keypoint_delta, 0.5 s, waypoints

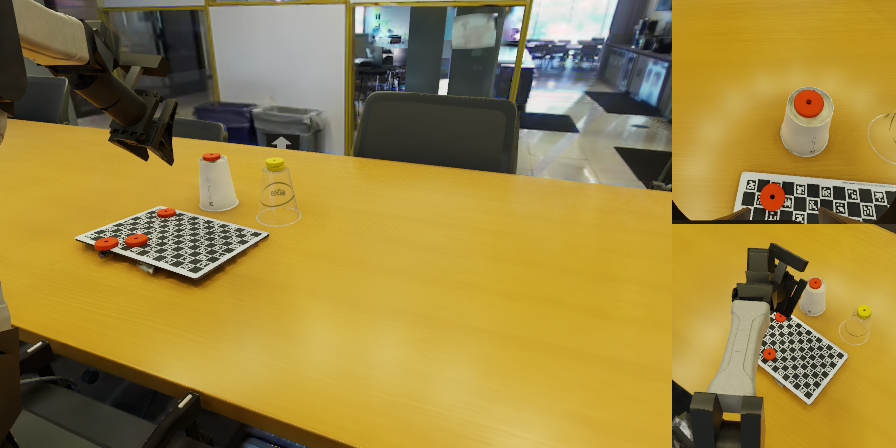R -349 234 756, 24 69 68, 93 4 -36, 58. Camera 377, 0 45 89, 100 0 0

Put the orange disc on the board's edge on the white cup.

R393562352558494502546487462
